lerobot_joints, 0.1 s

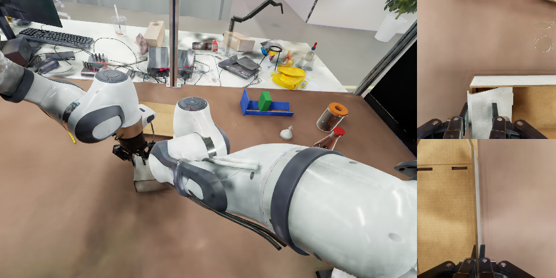R joints -77 -47 126 -110 52 129 108, 355 -35 55, -4 1 -100, -100 -4 4, 4. L joints -39 24 -5 -122 0 147 -46, 424 128 76, -1 -5 -100, 6 -100 5, 32. Camera 3 2 717, 63 -16 -76, -9 -99 13
{"right_j1.pos": -77.1, "right_j2.pos": -47.4, "right_j3.pos": 126.0, "right_j4.pos": -110.2, "right_j5.pos": 51.9, "right_j6.pos": 128.7, "right_j7.pos": 107.9, "right_grip.pos": 4, "left_j1.pos": -38.6, "left_j2.pos": 23.7, "left_j3.pos": -4.7, "left_j4.pos": -122.0, "left_j5.pos": -0.2, "left_j6.pos": 147.3, "left_j7.pos": -45.8, "left_grip.pos": 36}

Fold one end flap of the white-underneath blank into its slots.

{"right_j1.pos": -77.3, "right_j2.pos": -49.4, "right_j3.pos": 126.5, "right_j4.pos": -110.0, "right_j5.pos": 52.9, "right_j6.pos": 131.0, "right_j7.pos": 109.0, "right_grip.pos": 0, "left_j1.pos": -40.9, "left_j2.pos": 26.0, "left_j3.pos": -2.6, "left_j4.pos": -120.0, "left_j5.pos": 3.4, "left_j6.pos": 146.2, "left_j7.pos": -49.2, "left_grip.pos": 28}
